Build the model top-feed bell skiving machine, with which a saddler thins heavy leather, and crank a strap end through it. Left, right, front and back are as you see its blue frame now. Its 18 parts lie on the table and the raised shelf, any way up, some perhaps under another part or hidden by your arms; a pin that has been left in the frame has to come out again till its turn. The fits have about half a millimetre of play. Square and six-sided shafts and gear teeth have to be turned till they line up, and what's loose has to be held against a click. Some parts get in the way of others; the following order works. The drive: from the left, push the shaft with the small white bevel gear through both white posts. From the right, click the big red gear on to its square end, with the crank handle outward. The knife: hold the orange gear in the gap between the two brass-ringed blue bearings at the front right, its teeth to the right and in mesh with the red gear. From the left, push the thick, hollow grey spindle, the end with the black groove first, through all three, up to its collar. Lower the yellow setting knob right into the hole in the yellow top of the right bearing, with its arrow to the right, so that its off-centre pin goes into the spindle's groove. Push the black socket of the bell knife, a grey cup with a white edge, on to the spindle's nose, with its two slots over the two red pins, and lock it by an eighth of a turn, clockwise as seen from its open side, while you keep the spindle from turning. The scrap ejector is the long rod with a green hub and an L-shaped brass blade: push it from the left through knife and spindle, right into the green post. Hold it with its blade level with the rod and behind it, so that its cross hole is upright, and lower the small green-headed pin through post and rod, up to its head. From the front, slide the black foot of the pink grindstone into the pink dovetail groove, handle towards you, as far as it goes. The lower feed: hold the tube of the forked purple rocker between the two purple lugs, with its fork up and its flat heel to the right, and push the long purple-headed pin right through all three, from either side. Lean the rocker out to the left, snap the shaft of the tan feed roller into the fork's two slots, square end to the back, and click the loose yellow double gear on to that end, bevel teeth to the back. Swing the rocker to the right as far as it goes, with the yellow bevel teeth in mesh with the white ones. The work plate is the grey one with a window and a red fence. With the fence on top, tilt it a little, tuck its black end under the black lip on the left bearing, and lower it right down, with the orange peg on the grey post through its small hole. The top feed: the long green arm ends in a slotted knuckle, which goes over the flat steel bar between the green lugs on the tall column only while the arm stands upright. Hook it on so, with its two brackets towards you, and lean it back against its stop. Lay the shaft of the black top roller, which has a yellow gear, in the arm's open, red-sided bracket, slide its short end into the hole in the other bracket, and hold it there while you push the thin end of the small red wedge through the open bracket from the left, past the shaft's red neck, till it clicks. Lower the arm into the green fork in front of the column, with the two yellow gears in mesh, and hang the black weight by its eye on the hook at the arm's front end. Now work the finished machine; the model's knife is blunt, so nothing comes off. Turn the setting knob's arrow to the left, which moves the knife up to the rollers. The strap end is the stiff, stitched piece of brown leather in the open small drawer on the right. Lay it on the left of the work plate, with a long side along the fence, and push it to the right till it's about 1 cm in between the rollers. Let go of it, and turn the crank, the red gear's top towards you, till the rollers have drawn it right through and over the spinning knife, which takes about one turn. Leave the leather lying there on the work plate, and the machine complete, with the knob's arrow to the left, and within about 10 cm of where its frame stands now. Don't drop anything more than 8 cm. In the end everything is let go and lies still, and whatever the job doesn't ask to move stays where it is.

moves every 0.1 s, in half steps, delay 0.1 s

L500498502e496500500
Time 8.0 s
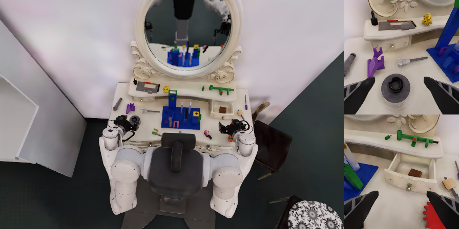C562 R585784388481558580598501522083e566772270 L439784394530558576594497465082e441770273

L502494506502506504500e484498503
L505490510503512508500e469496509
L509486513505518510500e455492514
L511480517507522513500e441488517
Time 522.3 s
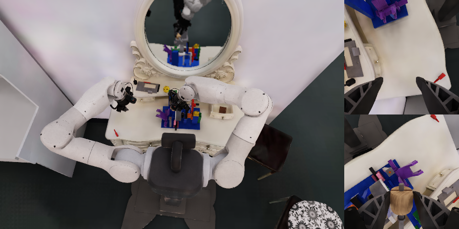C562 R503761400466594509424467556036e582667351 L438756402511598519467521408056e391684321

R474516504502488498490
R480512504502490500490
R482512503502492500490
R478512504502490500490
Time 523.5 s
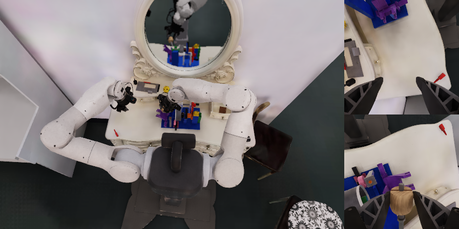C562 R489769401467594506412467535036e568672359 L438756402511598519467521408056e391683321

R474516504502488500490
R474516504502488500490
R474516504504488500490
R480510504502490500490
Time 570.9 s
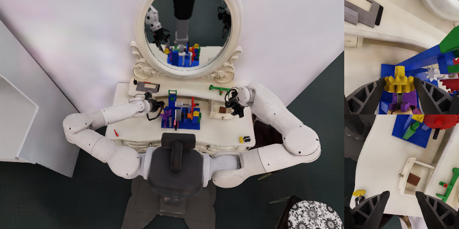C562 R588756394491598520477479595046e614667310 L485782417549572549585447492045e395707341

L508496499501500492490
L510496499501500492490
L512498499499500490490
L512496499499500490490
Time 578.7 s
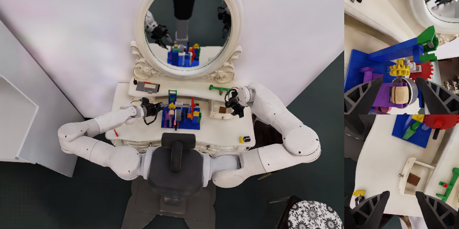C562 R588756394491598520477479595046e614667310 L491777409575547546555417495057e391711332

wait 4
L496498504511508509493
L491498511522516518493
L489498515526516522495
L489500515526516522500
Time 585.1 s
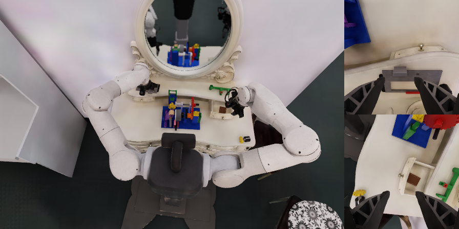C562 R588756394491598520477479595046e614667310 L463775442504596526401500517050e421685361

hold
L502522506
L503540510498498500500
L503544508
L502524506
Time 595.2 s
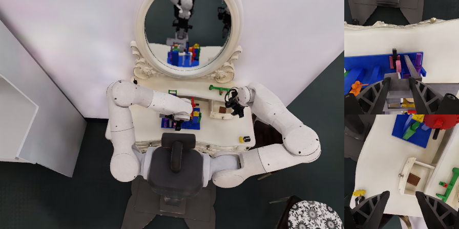C562 R588756394491598520477479595046e614667310 L507776387487596525401485507030e450668362

L504502504
L504502502501500494490
L506502500
L504504498500500494490
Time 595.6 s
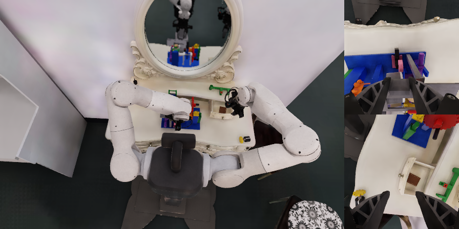C562 R588756394491598520477479595046e614667310 L508777387491596526401489506030e449669363

L506504498500500494490
L506504498500500494490
L508502497500502494490
L506502498
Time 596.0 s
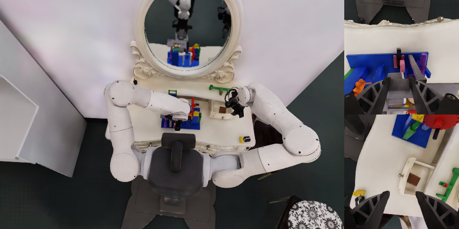C562 R588756394491598520477479595046e614667310 L509778388494597525400492506030e447669363

L504500498
L504500498
L504500498
L504500498
L504500498
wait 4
L504500500500500496490
L504502500500500494490
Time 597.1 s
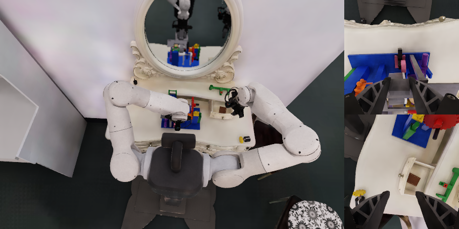C562 R588756394491598520477479595046e614667310 L509778388495597525400493506030e447670363

L502502498499500492490
L500502498499500492490
L500502498500500494490
L500500500500500500490
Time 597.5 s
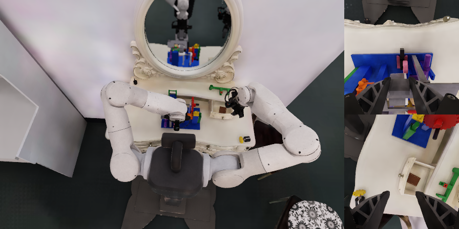C562 R588756394491598520477479595046e614667310 L509778388500597525400498507030e444670363

hold
hold
hold
hold
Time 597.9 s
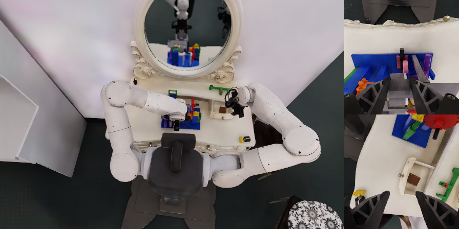C562 R588756394491598520477479595046e614667310 L509778388500597525400498507030e444670363

L500502500500500496490
L498502502
L498504500501500494490
hold
hold
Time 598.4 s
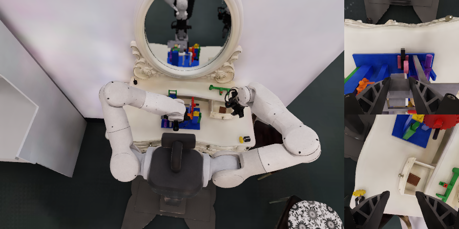C562 R588756394491598520477479595046e614667310 L509779388503597526400501507030e442671363

hold
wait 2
L498502500500500498514
L500502500500500498513
L498502500500500500512
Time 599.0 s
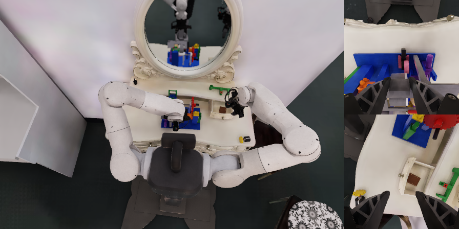C562 R588756394491598520477479595046e614667310 L510779387504597525400502508041e442671363

L494500504
L496500504
L496500504
L495500506
L494480500
L494462497
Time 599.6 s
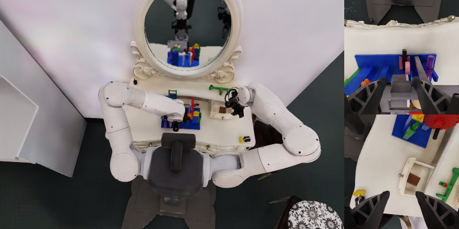C562 R588756394491598520477479595046e614667310 L510778387504597525400502508042e441669361

L495436490
L493422485
L496448494
L494482502
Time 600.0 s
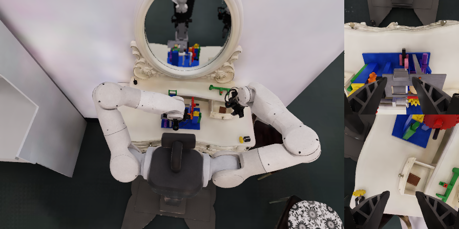C562 R588756394491598520477479595046e614667310 L510766384504597526400502508042e438665358

L492500503
L494500504
L494500504
L494500504
L494498504
L494500504
L494500504
L494498504
L494498504
L494500504
L494500504
L494500504
L494500504
L494500504
L496498504
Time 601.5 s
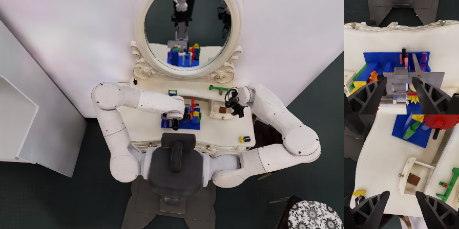C562 R588756394491598520477479595046e614667310 L509766384504597525400502508042e437665357

L498498504
hold
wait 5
R499508510507510507488
R498514520511520517488
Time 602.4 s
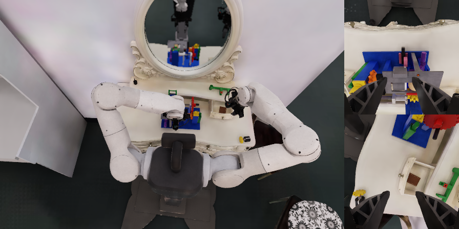C562 R588756395490597522480476595042e615669309 L509766384504597526400502507042e437665357

R497514514507516515492
R497512516507516515500
R498514522509522517500
R499514516507518513500
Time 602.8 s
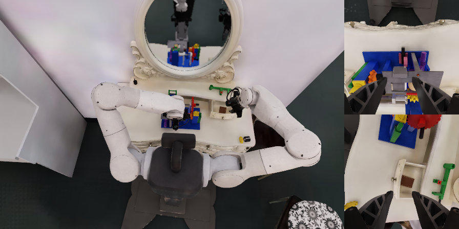C562 R587759399482593531496468595034e619674307 L509766384504597526400502507042e437665357

R499512516507518515500
R498514520510522519500
R499514516507516515500
R497512516507516515500
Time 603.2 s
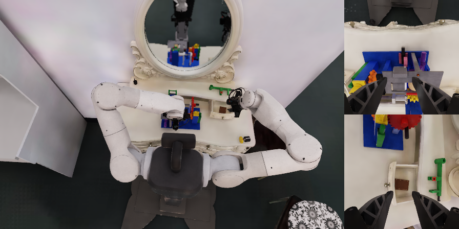C562 R587761402476589538511463592034e622680306 L509766384504597526400502507042e437665357

R498514522510522519500
R497514514507518515500
R497514514507516515500
R496514522509520517500
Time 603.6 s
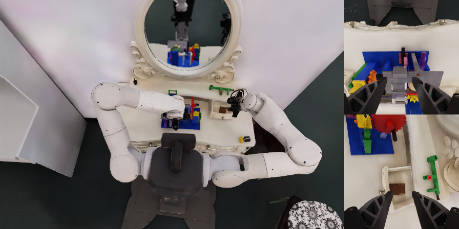C562 R586763406472584546526460588034e624686304 L509766384504597526400502507042e437665357

R497514516505518514500
R497512514507518515500
R496512520510520519500
R495514514507516515500
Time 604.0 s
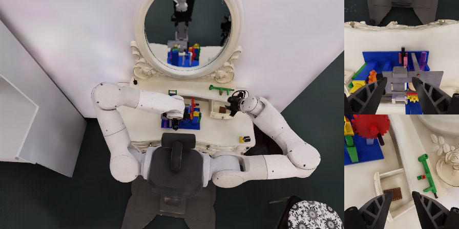C562 R586766411470577557545459579034e626695302 L509766384504597526400502507042e437665357

R497512516507516513500
R498514520510522519500
R497514514507516515500
R497514514507516515500
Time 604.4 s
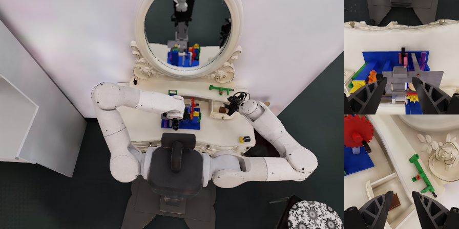C562 R586769414470570565559460571034e627701301 L509766384504597526400502507042e437665357

R496512522510520519500
R495516514505516514500
R499518514505516512500
R498516520509520517500
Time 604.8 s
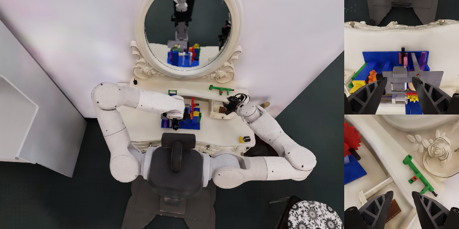C562 R585770418471563572570463561034e627701302 L509766384504597526400502507042e437665357

R497518512507516513500
R497518514507516513500
R496516520510520519500
R499516512505514514500
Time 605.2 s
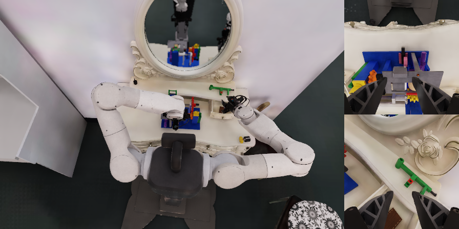C562 R585772423475552581584469546034e626699308 L509766384504597526400502507042e437665357

R499518512505516512500
R498514522509522517500
R495518514505514514500
R497520512505514514500
